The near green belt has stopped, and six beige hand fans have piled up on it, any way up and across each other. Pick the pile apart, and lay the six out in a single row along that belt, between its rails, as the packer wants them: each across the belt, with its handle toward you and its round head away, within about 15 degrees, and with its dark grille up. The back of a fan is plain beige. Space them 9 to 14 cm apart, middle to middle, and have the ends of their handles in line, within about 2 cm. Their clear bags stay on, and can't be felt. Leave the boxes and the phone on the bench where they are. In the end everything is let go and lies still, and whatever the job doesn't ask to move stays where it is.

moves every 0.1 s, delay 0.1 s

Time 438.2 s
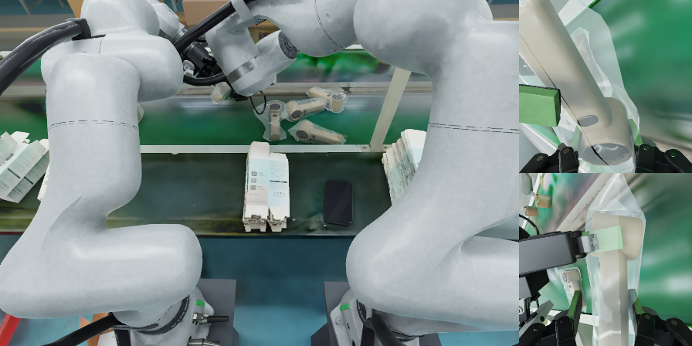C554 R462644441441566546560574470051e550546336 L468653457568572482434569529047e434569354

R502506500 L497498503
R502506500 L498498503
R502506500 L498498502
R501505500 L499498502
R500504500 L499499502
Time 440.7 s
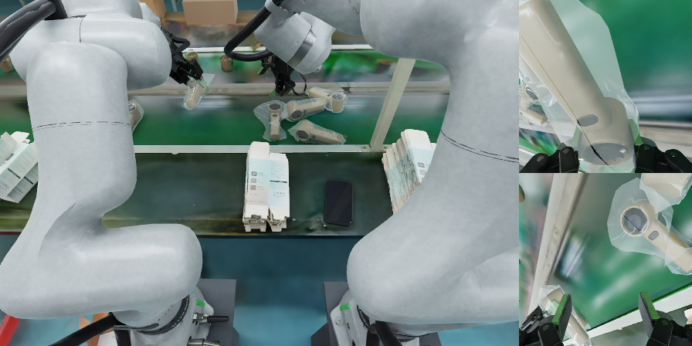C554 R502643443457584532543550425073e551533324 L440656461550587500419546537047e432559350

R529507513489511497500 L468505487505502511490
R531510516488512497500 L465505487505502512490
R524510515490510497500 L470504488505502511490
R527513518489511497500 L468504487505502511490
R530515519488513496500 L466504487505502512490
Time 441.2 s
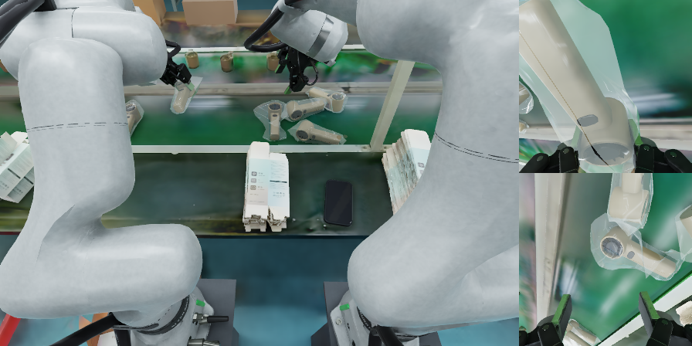C554 R516644446465590525531537413073e551534325 L428658461541591507415535539047e432556348

R524514517490510496500 L472504487504502511490
R527515519490512496500 L469504487505502512490
R530516520489513495500 L466504488505502512490
R524514518491511496500 L472503488504502511490
R528515520490512495500 L469503487504502511490
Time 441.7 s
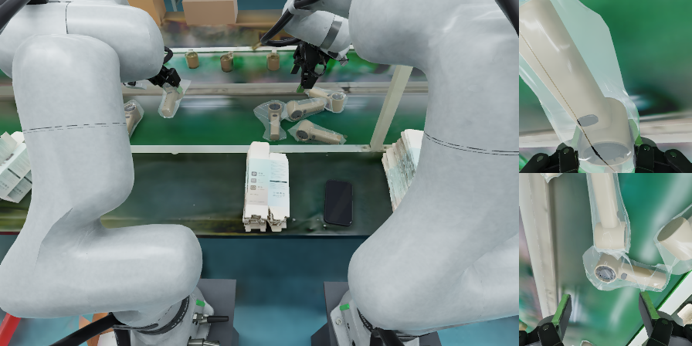C554 R529647449473594518516523404073e551538329 L415660461530594514411523540047e432553346

R531516521490513494500 L466503488505502512490
R525515519491511495500 L472503488504502511490
R528516521491512494500 L471503488504502511490
R531517521490513493500 L469503488505502511490
R526516519492511494500 L475501489504502510490
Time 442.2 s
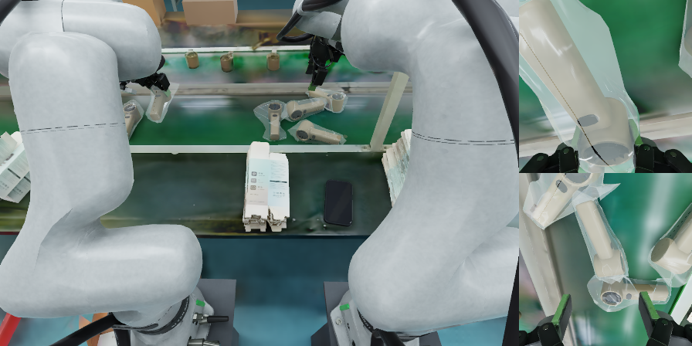C554 R541650453481598510499511401073e551544335 L404661461520596520409510539047e431552345

R529517521492512493500 L480501488503502508490
R533518522491514493500 L485500489502503507490
R527516519493511493500 L490499490501503506490
R530517521493512493500 L494498490500503505490
R530518521493512492500 L498498490500503504490
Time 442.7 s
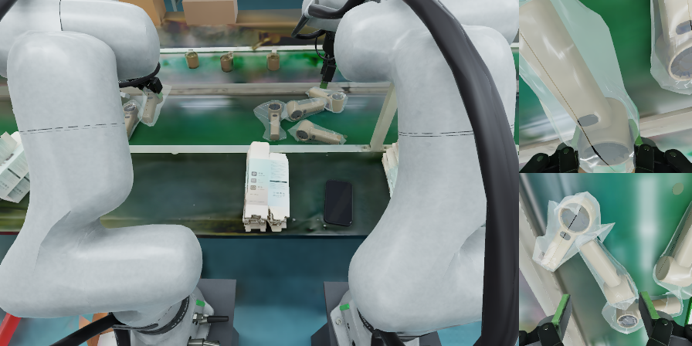C554 R554652457489599503481501402073e552552341 L396662460513596525408503539047e431551345

R528517519493511493500 L499497490499503503490
R526517519494510493500 L500498490499503503490
R523517518495509494500 L500498490499503503490
R521516516496507495500 L500498491499502503490
R518516515497506496500 L501498494
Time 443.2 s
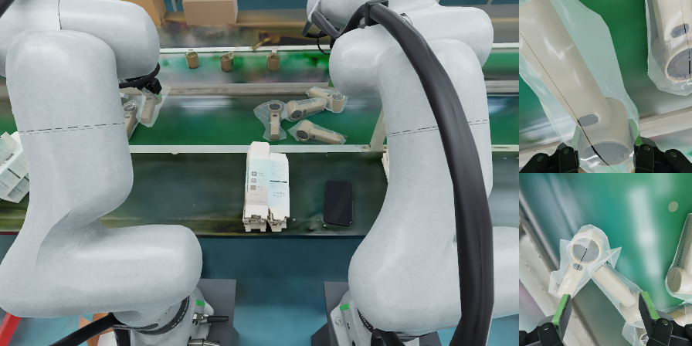C554 R564654461498600496466495406073e553563347 L396662459512596524409501541047e431550344

R515514513497504497500 L501499496
R513513511498503498500
R511513510498503498500
R511512509498502498500 L498501501
R511512509498502498500 L499501502
